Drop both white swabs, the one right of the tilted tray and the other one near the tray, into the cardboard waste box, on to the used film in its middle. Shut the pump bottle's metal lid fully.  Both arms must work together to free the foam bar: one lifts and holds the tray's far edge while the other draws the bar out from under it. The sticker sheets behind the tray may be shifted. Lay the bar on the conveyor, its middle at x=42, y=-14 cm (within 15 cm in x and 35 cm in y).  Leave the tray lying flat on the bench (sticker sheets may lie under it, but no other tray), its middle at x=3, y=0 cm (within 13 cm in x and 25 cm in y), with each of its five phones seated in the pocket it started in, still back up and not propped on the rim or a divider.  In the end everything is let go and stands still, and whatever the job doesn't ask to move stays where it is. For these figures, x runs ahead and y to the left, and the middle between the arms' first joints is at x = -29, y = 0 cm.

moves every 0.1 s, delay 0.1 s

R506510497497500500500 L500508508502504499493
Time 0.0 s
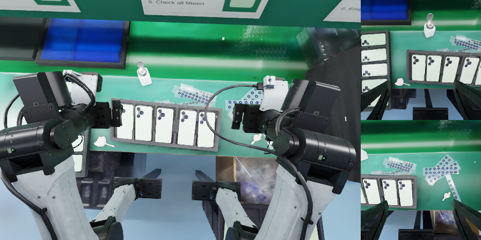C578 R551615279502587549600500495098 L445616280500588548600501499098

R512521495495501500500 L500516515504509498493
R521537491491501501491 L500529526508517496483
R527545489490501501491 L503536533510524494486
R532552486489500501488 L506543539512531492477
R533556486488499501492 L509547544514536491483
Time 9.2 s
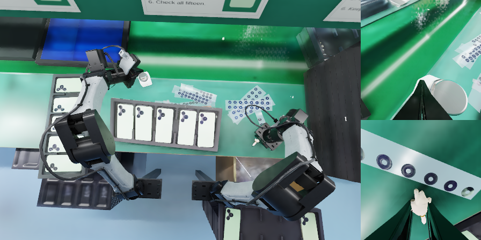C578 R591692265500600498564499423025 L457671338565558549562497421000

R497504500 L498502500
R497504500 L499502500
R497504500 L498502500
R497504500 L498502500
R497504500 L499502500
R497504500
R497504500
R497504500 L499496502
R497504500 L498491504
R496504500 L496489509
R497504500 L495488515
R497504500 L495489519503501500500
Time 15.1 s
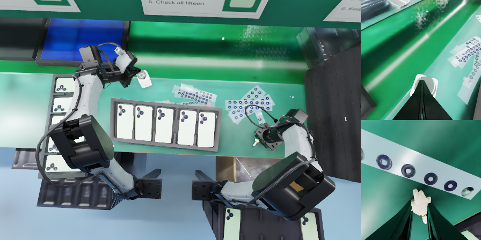C578 R591692265500600498564499423024 L456664335565559548562495422000

R497504500 L503485496
R497504500 L503484497
R497504500 L503484497
R497504500 L503484497
R497504500 L502486498
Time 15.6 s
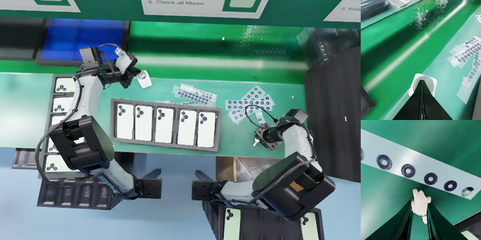C578 R591692265500600498564499423024 L456664335565559548562496422000

R497504500 L502492499
R497504500 L502499499
R496504500 L502503499
R497504500 L502503500
R497504500 L501502500
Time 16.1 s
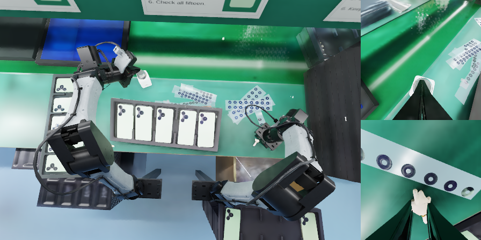C578 R591692265500600498564499423024 L456660334564558550563497422000

R497504500
R497504500
R497504500
R497504500 L499506501
R497504500 L499512501
R496504500 L499517501
R497504500 L500519500
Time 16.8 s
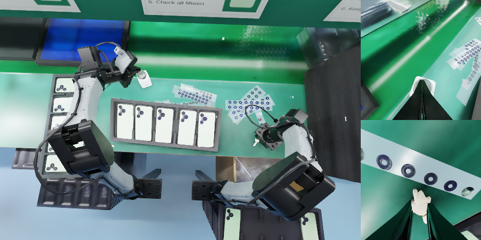C578 R591692265500600498564499423024 L456661335564557551563499422000

R497504500 L500518500
R497504500 L500519500497500500500
R497504500 L499521500497500500500
R497504500 L499521500496500500500
R497504500 L499523499496500499500
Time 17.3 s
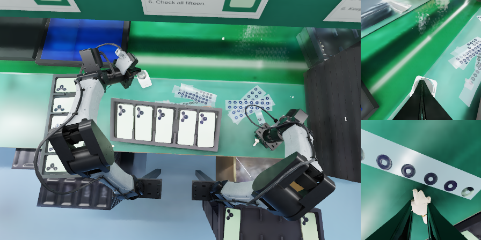C578 R591692265500600498564499423024 L457663335564557552563501422000

R497504500 L499525500496500499500
R497504500 L499526499495500499500
R497504500 L500524499495500499500
R497504500 L499521499496500499500
R496504500 L499519500496500499500
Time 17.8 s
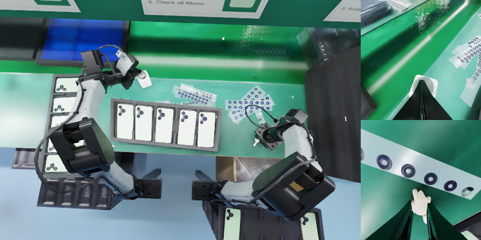C578 R591692265500600498564499423023 L457665335564557552563501422000

R497504500 L499519499496500499500
R497504500 L499518500496500499500
R497504500 L500516499496500499500
R497504500 L499510499
R497504500 L499510499
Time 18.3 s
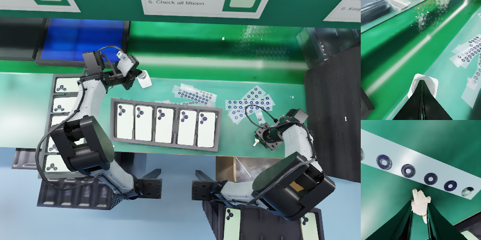C578 R591692265500600498564499423023 L457667335564557551563499422000

R496504500 L499510499
R496504500 L498510499
R497504500 L498510499497500501500
R496493499 L497500499497499501500
R495483498 L496490498497499501500
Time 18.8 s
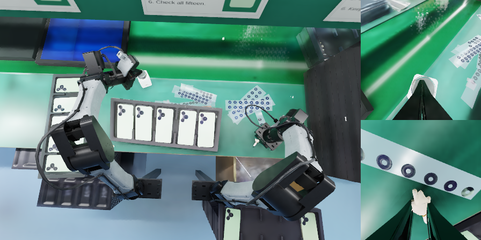C578 R591692265500600498564499423023 L457667335565556551562499422000

R499463494 L496475493498501505514
R506442493502499498490 L497461489501502509508
R532443484508496488490 L501459480507509522523
R554454472511492480490 L505458472511515534517
R559475453507489479490 L511458467516521542530
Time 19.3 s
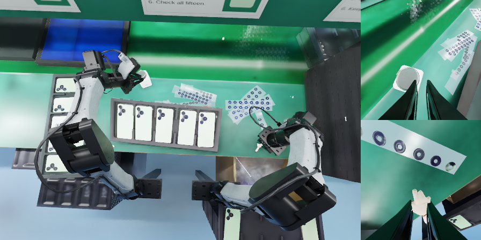C578 R592682258498600495563498422023 L458666326563568539559491420021

R553492441501486481490 L511461464517523545521
R545506438498485486490 L511472454514523545529
R542511439498486490490 L509483448511521545520
R535517444498487493490 L509489442509520545525
R530524450499488495490 L509490439509519544516
